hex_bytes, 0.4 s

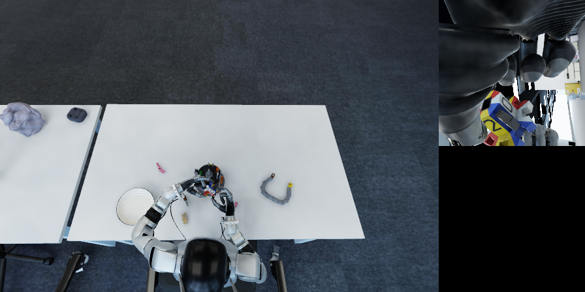R 3 893 255, -71 -68 19, 48 -27 83, 42, tips -38 68 132, -37 123 131, -32 75 77, -47 78 73, -57 81 60. L -31 902 279, 86 -1 -52, 50 -27 82, 51, tips 10 66 135, 8 131 131, 14 81 76, 29 84 75, 42 84 66. Camera 1121, 2 88 48, 100 -2 0

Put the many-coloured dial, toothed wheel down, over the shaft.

7EE8168298057FB7F2FFF7F083D7E77F079C7F080080080080080080080080080080B7FB8048078177FDF39800800800800800800800800800800800800800800800
